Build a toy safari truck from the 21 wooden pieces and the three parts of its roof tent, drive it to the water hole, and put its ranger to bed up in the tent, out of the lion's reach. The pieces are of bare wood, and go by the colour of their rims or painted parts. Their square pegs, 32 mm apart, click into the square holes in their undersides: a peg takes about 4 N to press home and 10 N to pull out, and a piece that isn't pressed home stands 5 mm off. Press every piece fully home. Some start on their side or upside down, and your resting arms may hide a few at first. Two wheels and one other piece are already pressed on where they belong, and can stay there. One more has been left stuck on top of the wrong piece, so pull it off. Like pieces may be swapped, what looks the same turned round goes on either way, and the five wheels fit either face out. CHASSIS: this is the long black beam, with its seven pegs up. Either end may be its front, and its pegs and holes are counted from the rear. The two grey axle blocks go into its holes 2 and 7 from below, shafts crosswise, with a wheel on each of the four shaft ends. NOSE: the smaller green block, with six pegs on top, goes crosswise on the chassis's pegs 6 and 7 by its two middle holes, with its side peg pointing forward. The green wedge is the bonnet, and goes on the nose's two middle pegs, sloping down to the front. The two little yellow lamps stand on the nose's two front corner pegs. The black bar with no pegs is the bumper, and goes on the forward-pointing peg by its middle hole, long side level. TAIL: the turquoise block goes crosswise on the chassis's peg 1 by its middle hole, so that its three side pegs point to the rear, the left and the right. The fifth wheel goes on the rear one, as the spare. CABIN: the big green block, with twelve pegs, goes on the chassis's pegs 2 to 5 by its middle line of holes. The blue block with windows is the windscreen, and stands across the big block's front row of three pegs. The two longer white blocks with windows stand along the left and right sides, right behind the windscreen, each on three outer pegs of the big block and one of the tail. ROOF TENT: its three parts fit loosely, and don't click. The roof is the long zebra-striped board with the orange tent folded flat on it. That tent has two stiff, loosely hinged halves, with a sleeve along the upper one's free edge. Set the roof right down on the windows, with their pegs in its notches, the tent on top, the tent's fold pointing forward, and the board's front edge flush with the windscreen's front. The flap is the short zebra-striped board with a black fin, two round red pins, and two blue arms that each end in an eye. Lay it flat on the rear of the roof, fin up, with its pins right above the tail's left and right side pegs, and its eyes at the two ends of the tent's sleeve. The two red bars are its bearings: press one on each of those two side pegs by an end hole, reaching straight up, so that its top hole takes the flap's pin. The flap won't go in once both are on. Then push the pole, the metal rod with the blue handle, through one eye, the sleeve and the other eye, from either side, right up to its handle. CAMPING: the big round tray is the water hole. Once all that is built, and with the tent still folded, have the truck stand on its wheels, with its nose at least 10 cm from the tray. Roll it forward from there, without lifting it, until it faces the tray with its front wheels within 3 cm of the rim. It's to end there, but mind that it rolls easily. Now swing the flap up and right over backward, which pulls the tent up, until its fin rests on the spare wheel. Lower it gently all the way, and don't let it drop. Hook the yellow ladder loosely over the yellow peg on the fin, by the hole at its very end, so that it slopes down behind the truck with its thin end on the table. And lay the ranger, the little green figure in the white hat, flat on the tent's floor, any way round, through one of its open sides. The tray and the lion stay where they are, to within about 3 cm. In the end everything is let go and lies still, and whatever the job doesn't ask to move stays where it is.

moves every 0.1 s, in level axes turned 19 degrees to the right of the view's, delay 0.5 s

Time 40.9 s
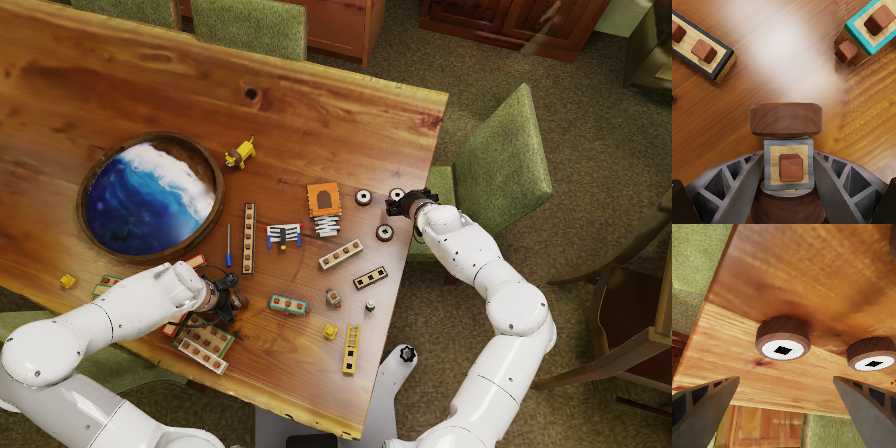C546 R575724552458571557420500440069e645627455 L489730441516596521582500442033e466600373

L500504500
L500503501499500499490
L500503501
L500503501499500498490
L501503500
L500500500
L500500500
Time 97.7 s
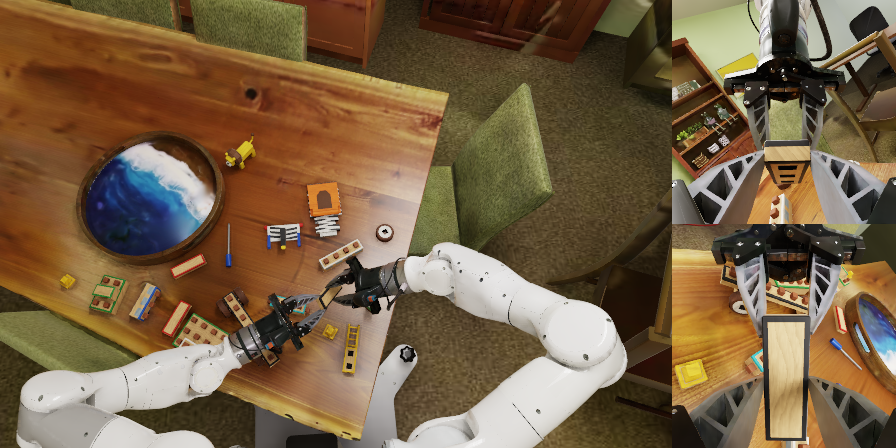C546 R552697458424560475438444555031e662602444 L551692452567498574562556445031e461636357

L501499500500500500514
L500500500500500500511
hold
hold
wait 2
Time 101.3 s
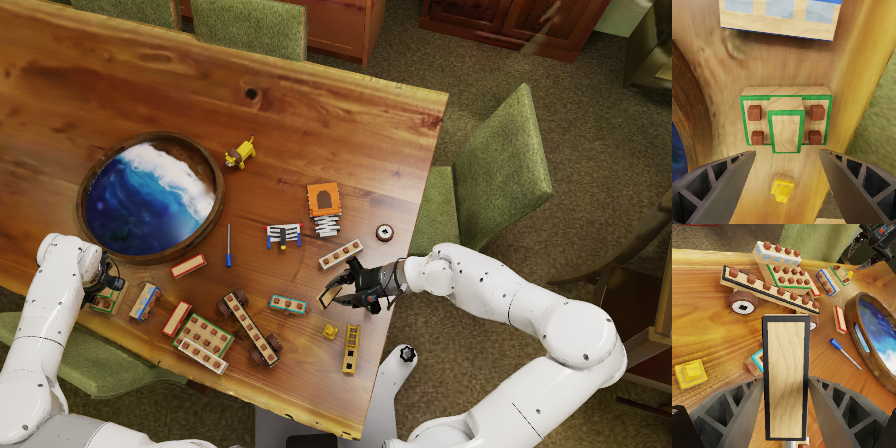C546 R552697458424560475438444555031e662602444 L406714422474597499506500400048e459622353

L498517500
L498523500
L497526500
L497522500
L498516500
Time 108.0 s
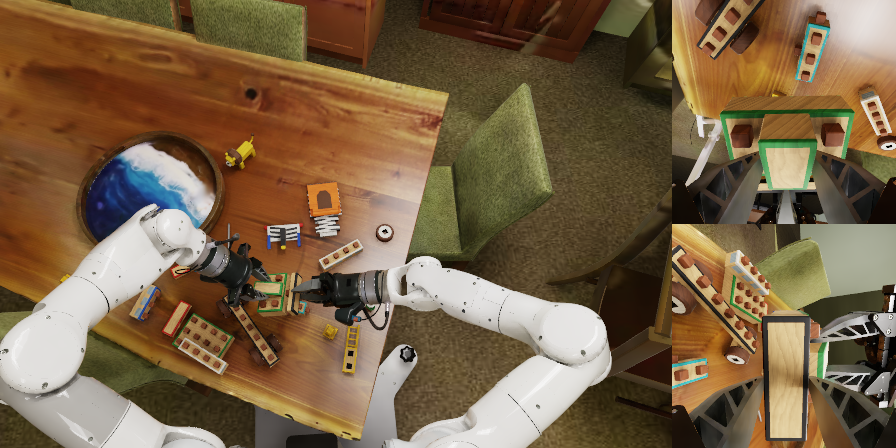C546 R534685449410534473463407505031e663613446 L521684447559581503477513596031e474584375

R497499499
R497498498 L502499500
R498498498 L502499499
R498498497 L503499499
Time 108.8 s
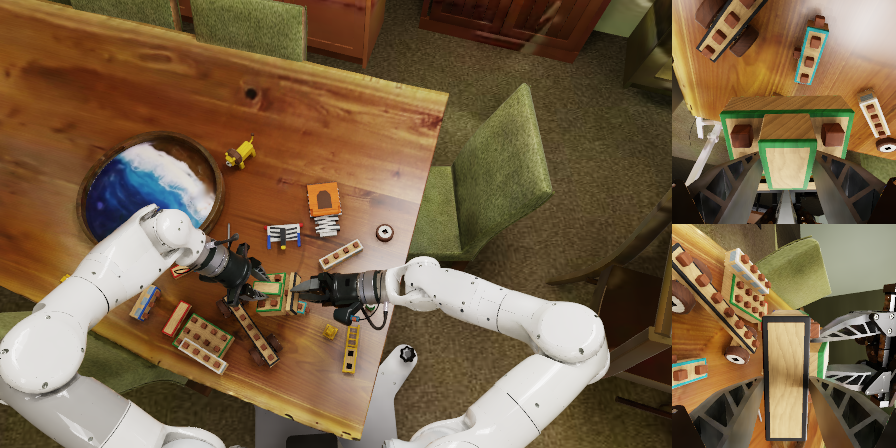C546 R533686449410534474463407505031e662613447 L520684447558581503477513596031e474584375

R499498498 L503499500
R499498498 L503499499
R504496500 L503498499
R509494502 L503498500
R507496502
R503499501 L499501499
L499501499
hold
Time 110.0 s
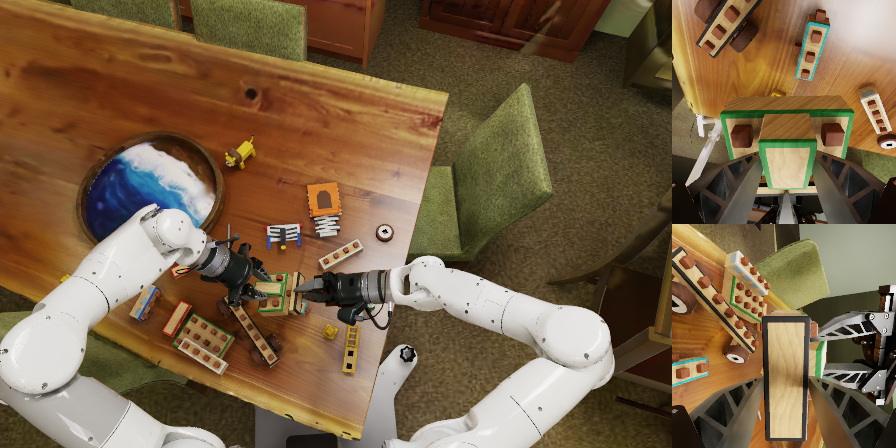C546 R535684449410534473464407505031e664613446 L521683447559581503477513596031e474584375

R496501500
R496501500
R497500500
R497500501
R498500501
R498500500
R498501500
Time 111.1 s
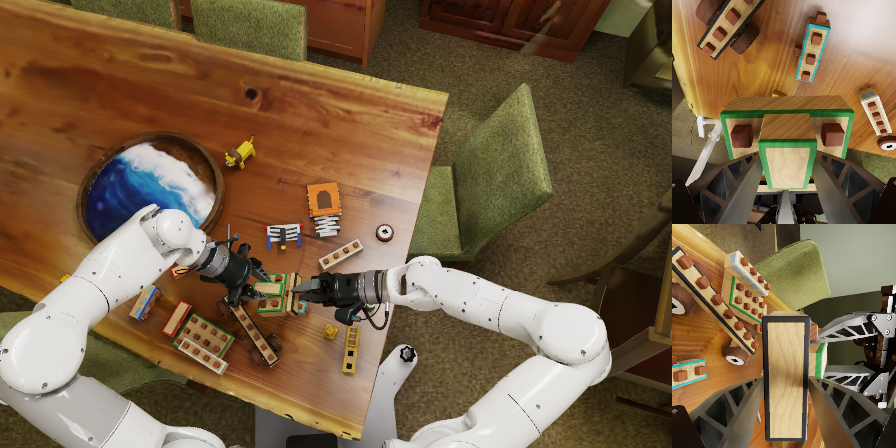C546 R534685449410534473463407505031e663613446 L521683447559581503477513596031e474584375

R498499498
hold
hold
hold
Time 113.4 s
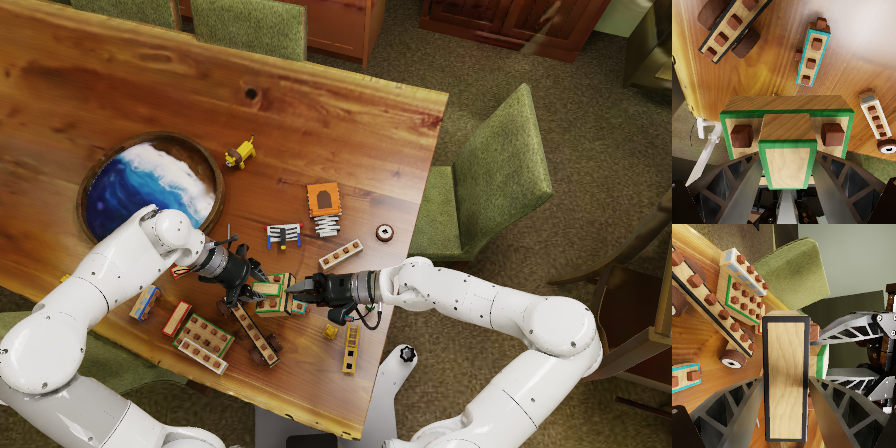C546 R530686448410533473464407505031e660614448 L520684446558581503477513596031e474584375

R502501501 L498501500
R501501501 L498501500
R501501501 L498501500
R501501501 L498501500
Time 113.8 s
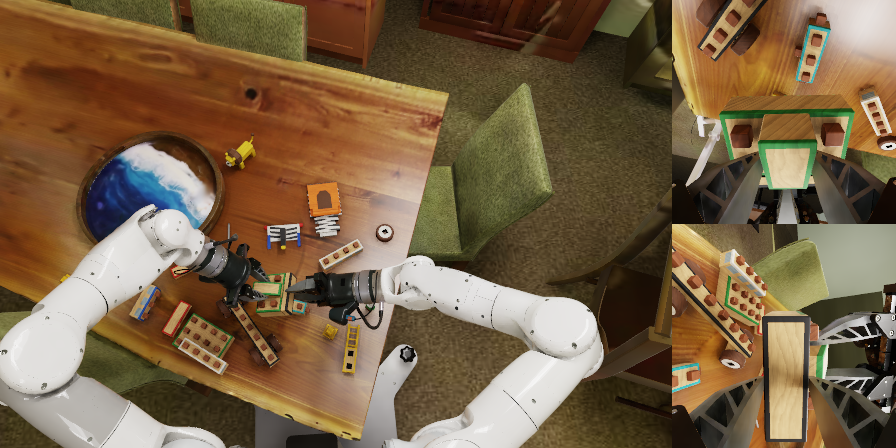C546 R530685448410533472464407505031e660614448 L520684446559580503478513597031e474585375

R501501501 L498501500
R501501500 L499500500
R500500500 L500499500500500500490
R500500500500500500514
R500500500500500500514
R500500500500500500510
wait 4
R508497502
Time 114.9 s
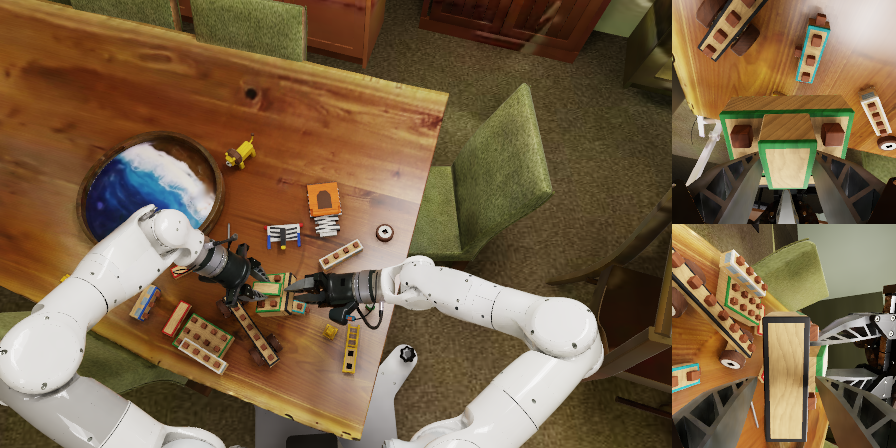C546 R530685448410533472464407505044e660614448 L520683446559581503477513597031e474585375

R516494503
R531494510503501494500 L497503499497494502490
R542494515506502487500 L493505499494489504490
R547500530511503478500 L487509496488479508490
R549510540514503471500 L482512494484469512490
R547514548516504470500 L480512492484464513490
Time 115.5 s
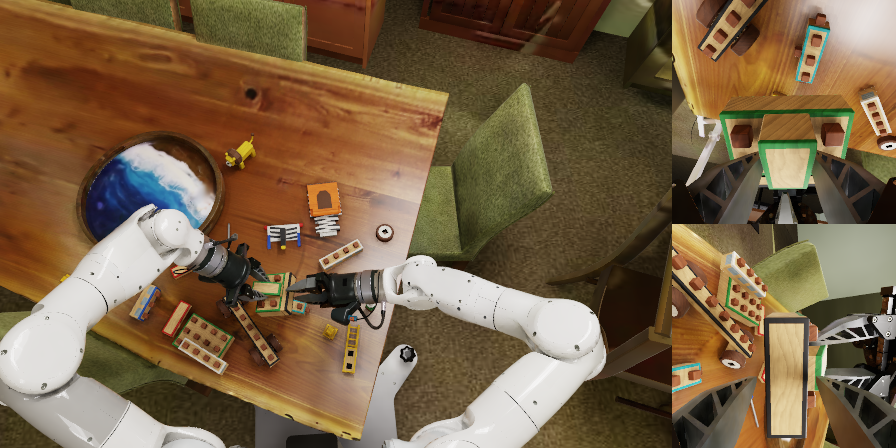C546 R534684449410533472464407505044e663612445 L520683446559581503477513597031e474584375

R546519549516504470500 L480512491484461513490
R543519547514503473500 L480512492486459512490
R541518545512503476500 L481512492489458513490
R530513533508503484500 L481513491492458513490e529473507
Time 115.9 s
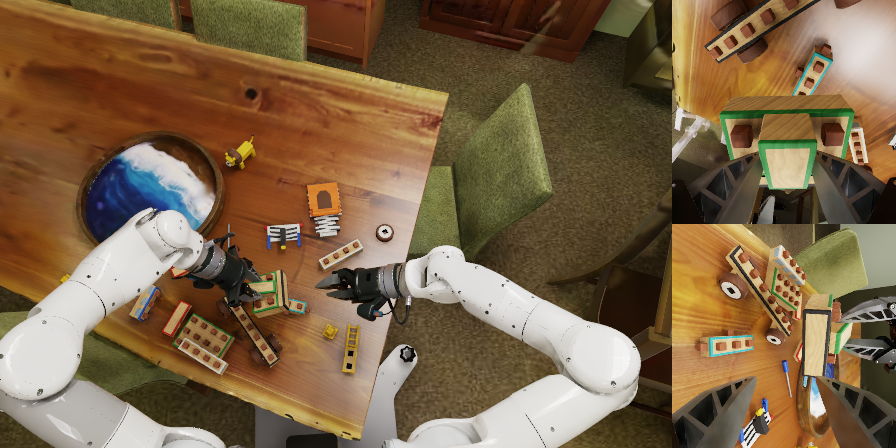C546 R553686460425563482437423494044e671605438 L514687446548588507446523581031e475581372

R520507521505502491500 L480513490493456513490e542468516
R510503510503501496500 L475516489495451513490e544472519
R503501504 L475518488497449514490e542479522
L476520486500448513490e535488523
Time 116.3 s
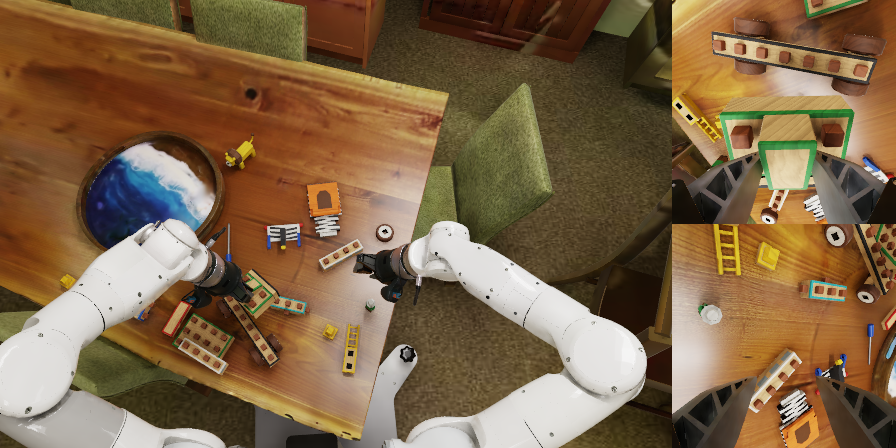C546 R572695479456590501411456485044e667595438 L505691444525596511406521528031e481574370

L479522486503449512490e525497525
L488522486503463509490
L497519491503475506490
L500517496502488503490
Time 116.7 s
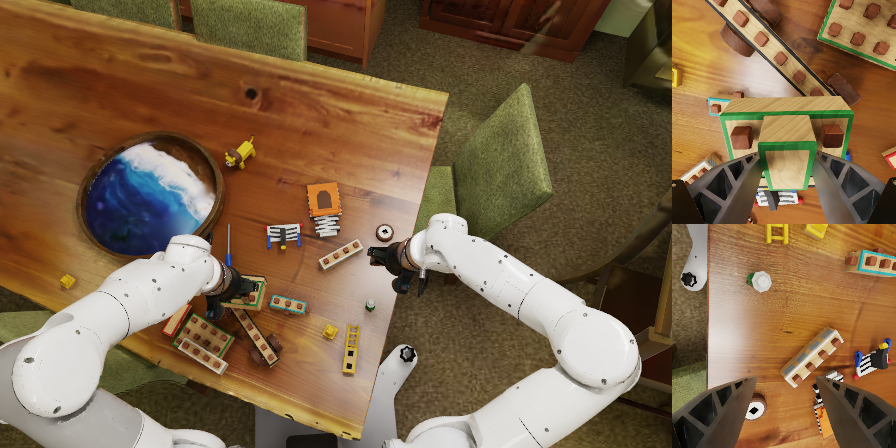C546 R577696485463593506408464485044e664593439 L499696444502599516406508466031e492566376

L502516497
L500509498
L499503499
hold
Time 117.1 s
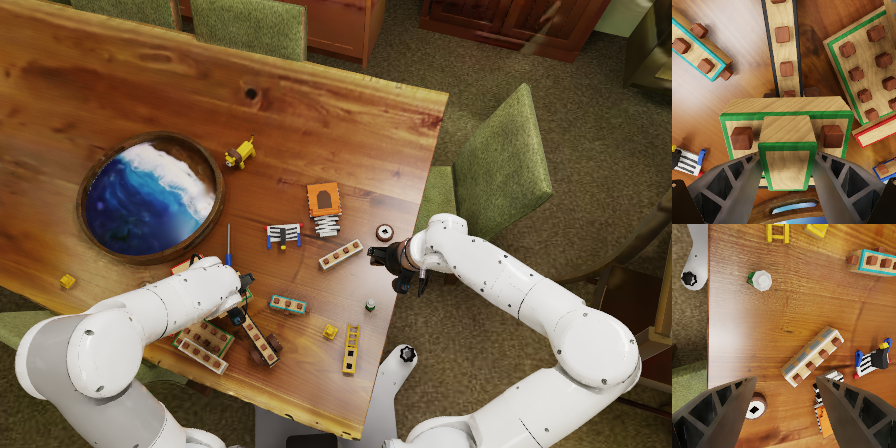C546 R577696485463593506408464485044e664593439 L492704441479596517442502419031e500565384

hold
hold
hold
hold
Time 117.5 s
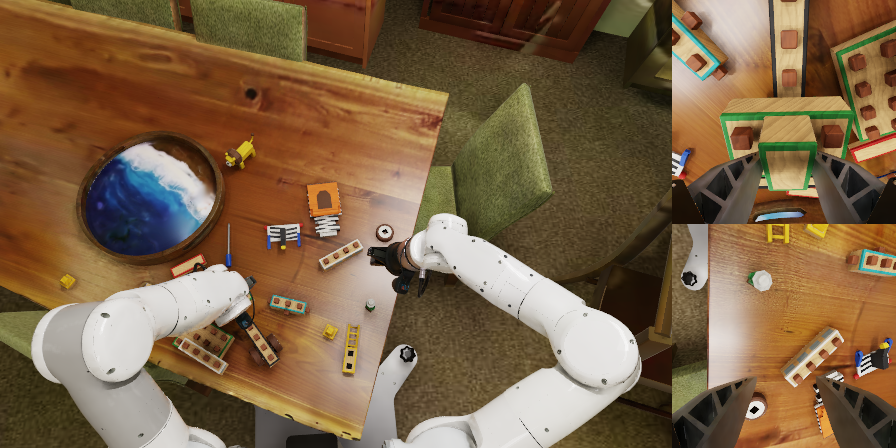C546 R577696485463593506408464485044e664593439 L493708440478596517443502418031e500568388

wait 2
L498500501499500501490
L496501501
L498502500
L500503499
L501503500
L500503500
L500504501
L500506500
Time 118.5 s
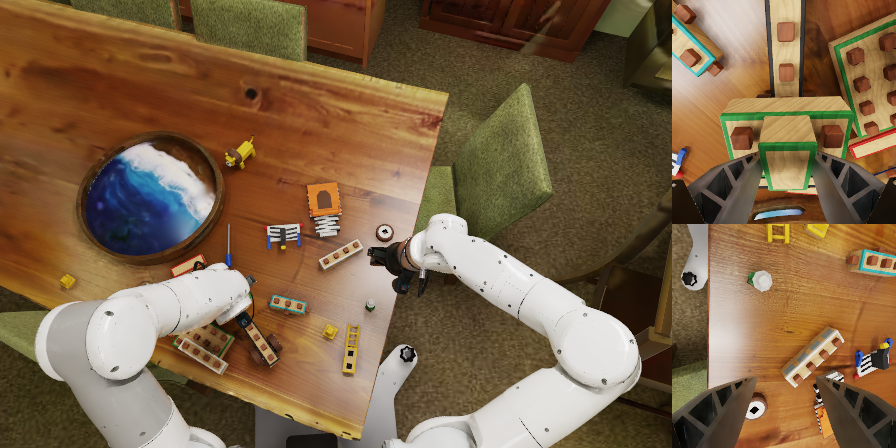C546 R577697485463593506408464485044e664593439 L491708440477596516443500418031e500568389

L501507498
L504510495498501499490
L506512492497501498490
L500500500500500500490
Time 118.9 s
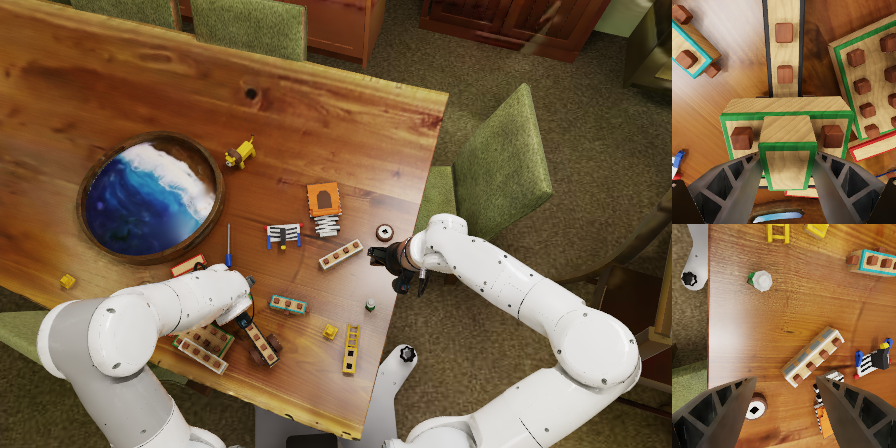C546 R577697485463593506408464485044e664593439 L491710440477596516443500418031e500569390

L500500500
hold
hold
hold
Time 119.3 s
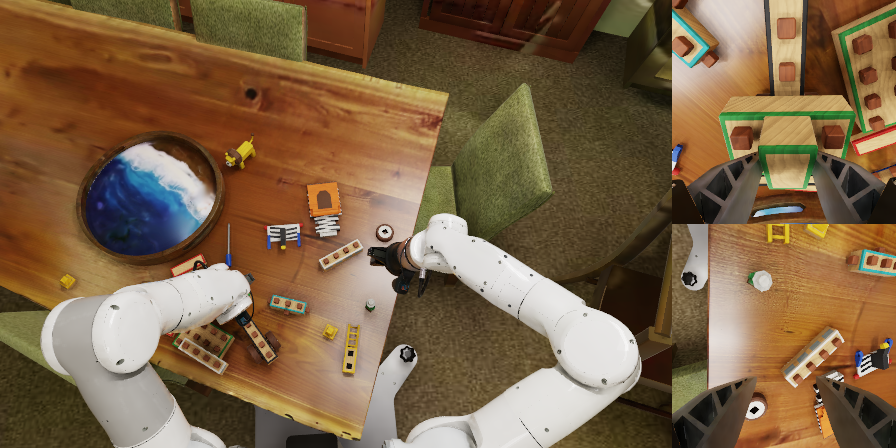C546 R577697485463593506408464485044e664593439 L489710442475595518443500418031e500569391

hold
hold
hold
L502498498
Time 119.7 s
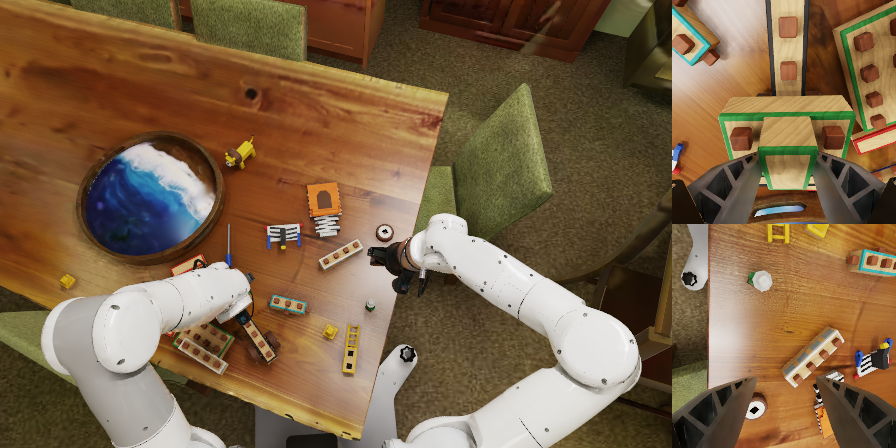C546 R577697485463593506408464485044e664593439 L489710442475595518443500418031e500569391

L505496495500500499490
L507496493499500498490
L508496493
L505498496
L503500498
L501501499
L501501499
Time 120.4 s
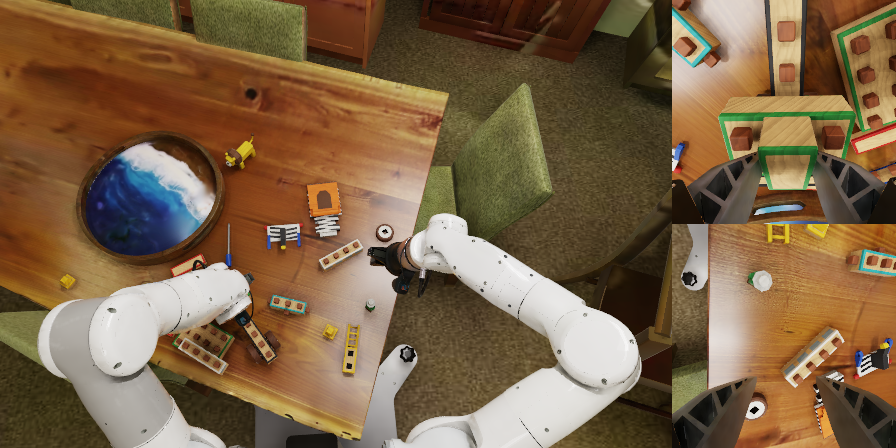C546 R577697485463593506408464485044e664593439 L490708441476596517443500418031e500568389

L501500499
hold
hold
hold
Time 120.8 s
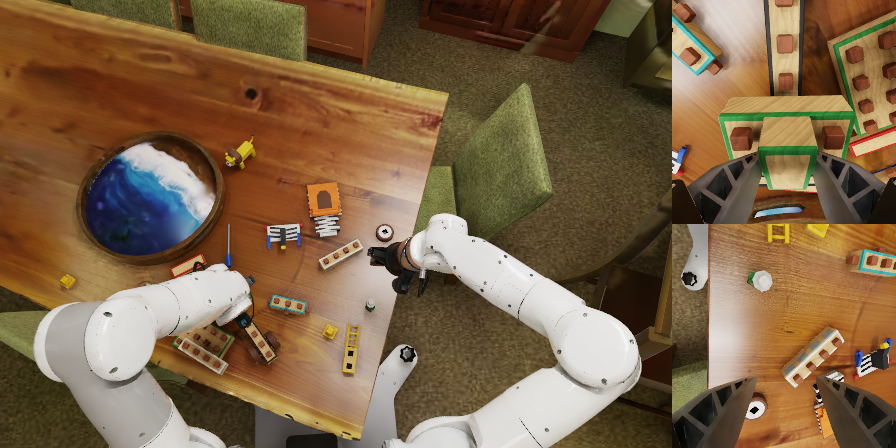C546 R577697485463593506408464485044e664593439 L492708440476596517443500418031e500568388

hold
L496501503501500501490
L492502506502500503490
L494502504
L498500502
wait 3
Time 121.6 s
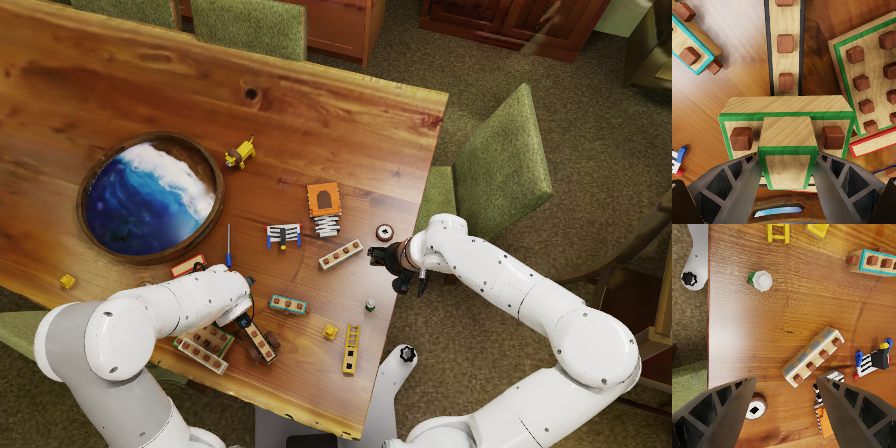C546 R577697485463593506408464485044e664593439 L490708441475595518443500418031e500568389

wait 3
L499502501
L499503501501500499490
L499504500
L499504499
L500504499
L500503500
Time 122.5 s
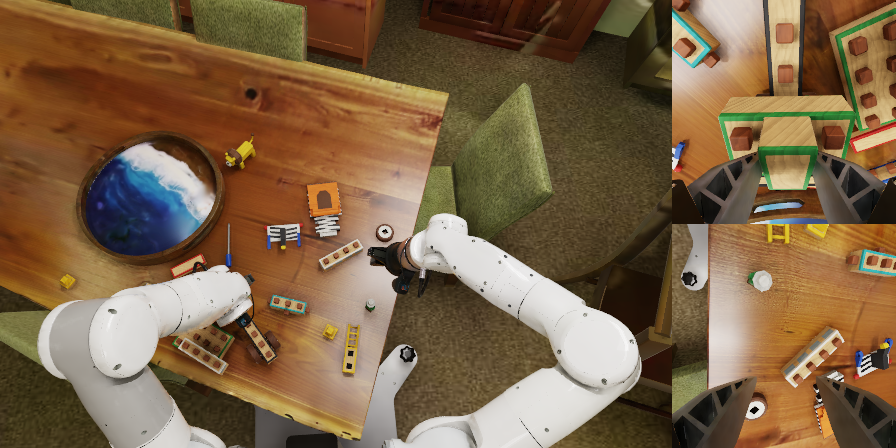C546 R577697485463593506408464485044e664593439 L490708441474595519443501418031e501568390

L500502499
L500502499
L500502498
L500502498
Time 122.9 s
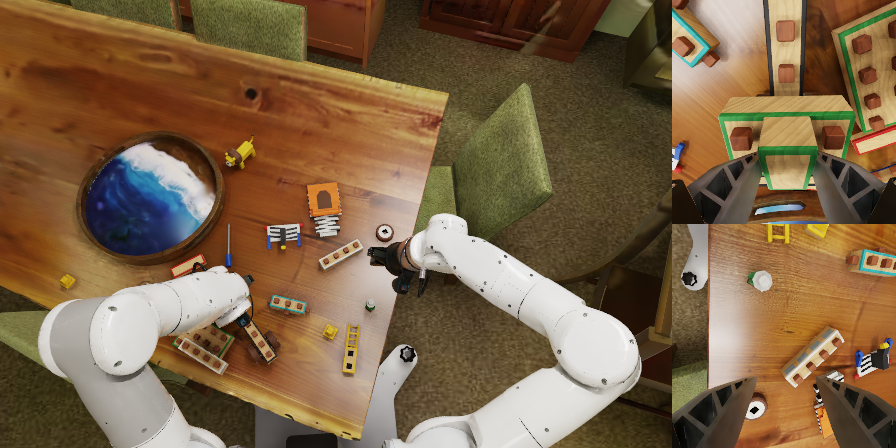C546 R577697485463593506408464485044e664593439 L490710441475595519443501418031e500569390

L501502497
L502503496
L503503497
L503502498
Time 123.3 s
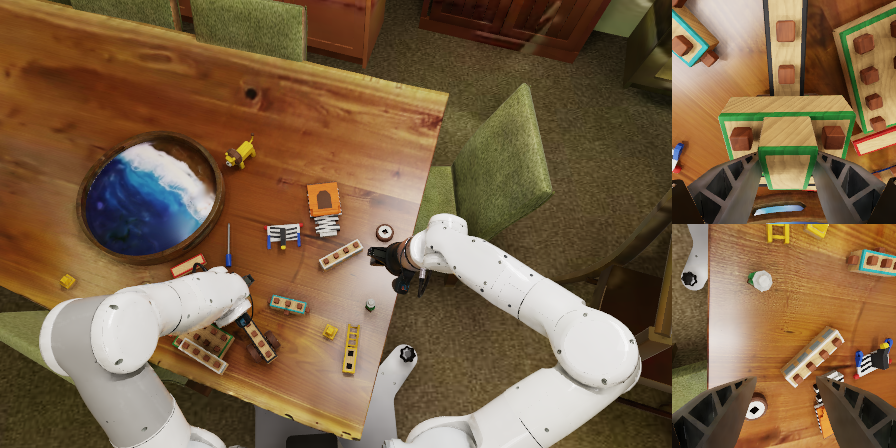C546 R577697485463593506408464485044e664593439 L489710441475595519443501418031e500569391

L502502499
L501501499
hold
hold
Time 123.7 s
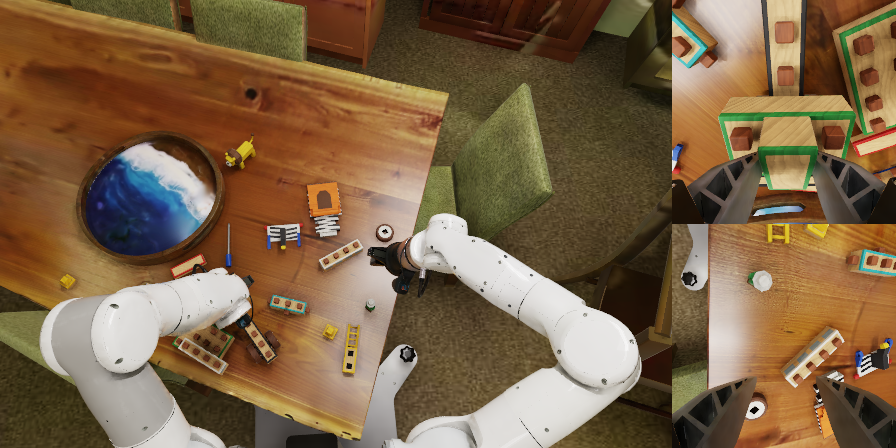C546 R577697485463593506408464485044e664593439 L490711441475595520443502418031e500570391

hold
L501503499
L500505498
L501507497499500499490
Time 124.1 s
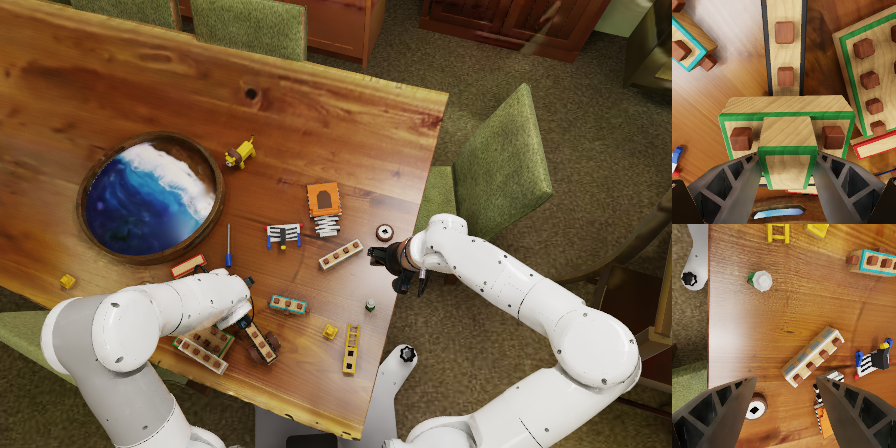C546 R577697485463593506408464485044e664593439 L490711441475595519443501418031e500570391

L502509495
L502507495
L502504496
L502504495
L502504495
L502504495
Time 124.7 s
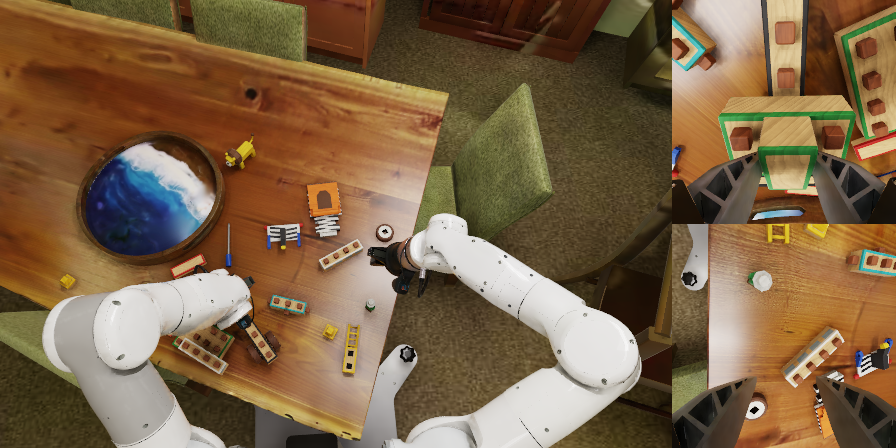C546 R577697485463593506408464485044e664593439 L490713441475595519443502418031e499571392

L502504495
L502504495
L502504495
L501502498
L500500500500500500490
R499505507500500498500 L500500500500500500514
R498510514501501497500 L501501500500500500514
R496520530504503493526 L502492498500500500510
R495529542506504489526 L502483498
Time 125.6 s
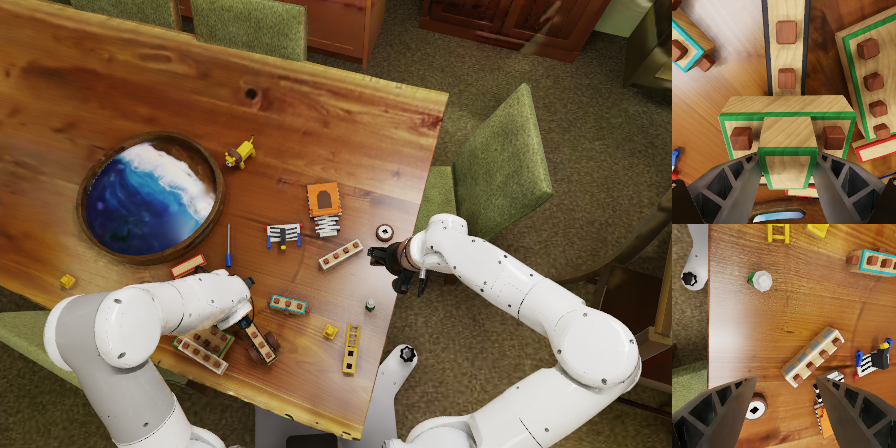C546 R577697485463593506408464485044e663593439 L490713441475595519443502418031e499571392

R494534550507505486513 L511469498500495496506
R494536555507506485500 L519459498499489493506
R493535553507505486500 L540479510499480489500
R494532550508505488500 L559505519498473485500
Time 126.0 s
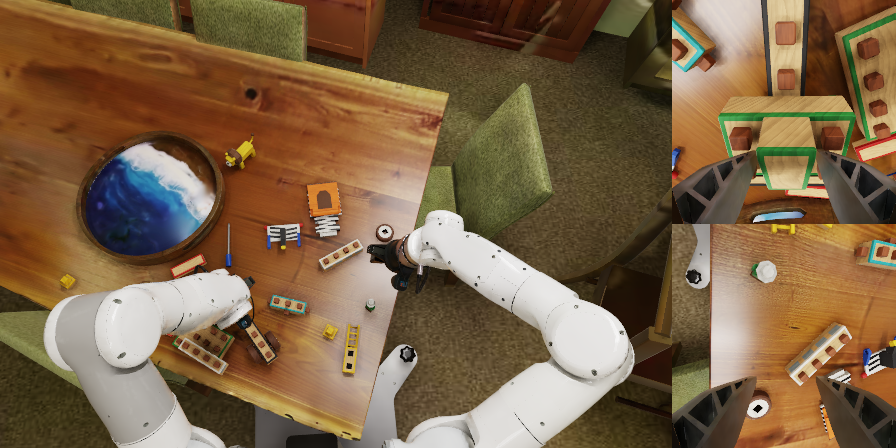C546 R576703493471595511405472486062e652594445 L490710441475595519443501418043e500568389

R495522536505504492500 L565525519496475486500
R496514523503502496500 L561533521496477489500
R498505513 L557539517495480491500e503541544
R499501504 L551538518496483492500e504543539
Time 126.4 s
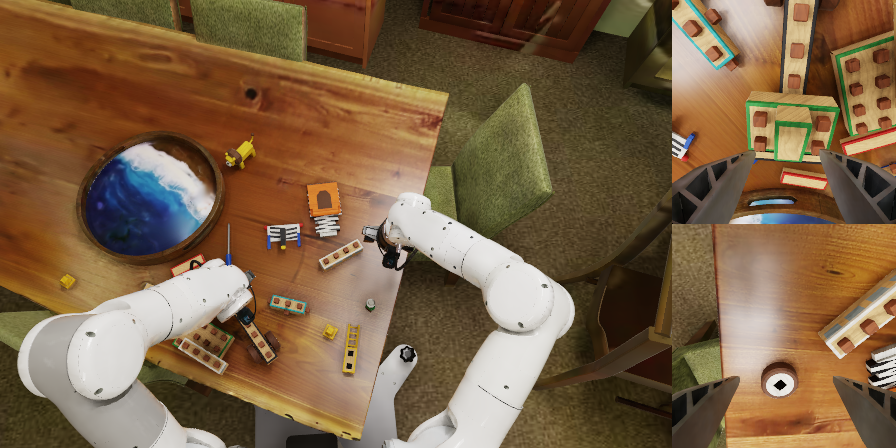C546 R574717512490598520401492491069e634598453 L498700442481597514460505409049e501567386

L537529513498489494500
L522519509499494497500
L510509504499497499500
L503503501
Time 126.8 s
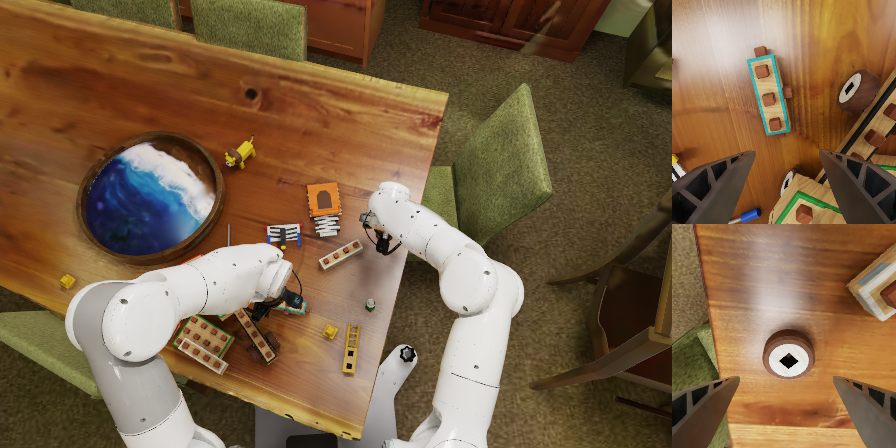C546 R573724522499597525400500494069e621606456 L523713449494600503496503400049e502577400

hold
hold
hold
R499508501500501500500 L500509499
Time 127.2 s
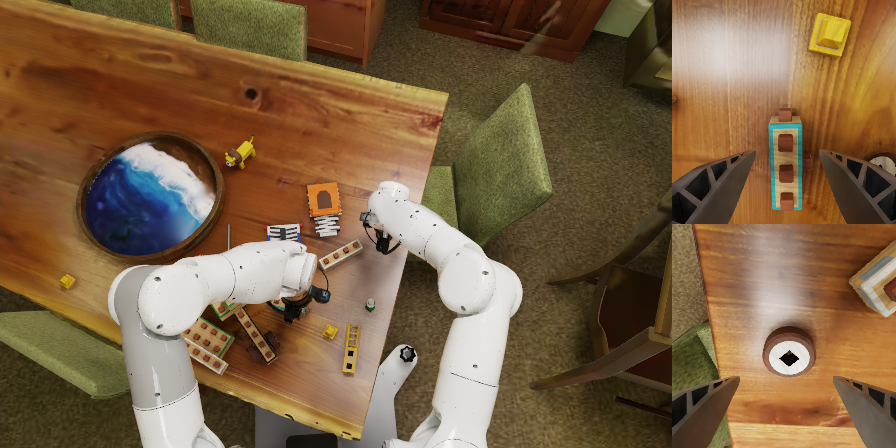C546 R573723522499597526400500494069e621607456 L534721452500600500507500400049e503588409

R498516501500502500500 L500517499
R499523501 L500524499
R499525503 L500526500
R501521503 L500522499
R502516502 L499516500
R502507503501501500470 L499508502500500500470
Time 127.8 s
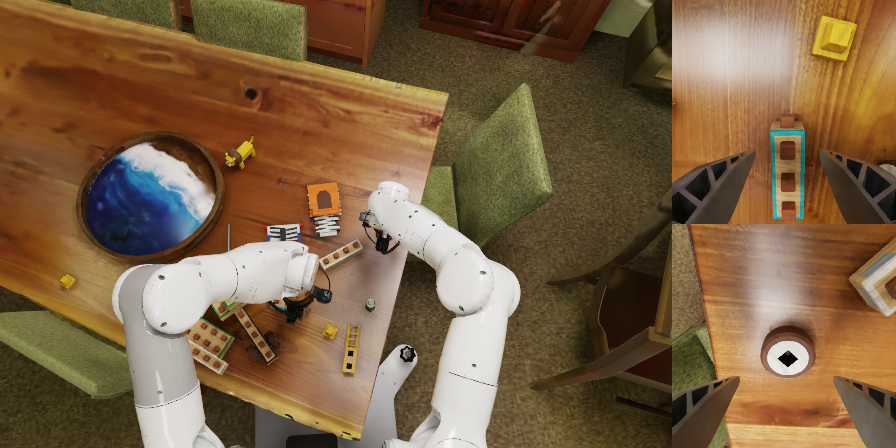C546 R573726523499597526400500495069e619609456 L534725452500600500508500400049e504591411

R501502501501501500470 L499502501500500500470
R501500501500500500483 L500500501500500500482
R501500500500500500488 L500500500500501500488
R501500501500500500488 L500500500500501500488
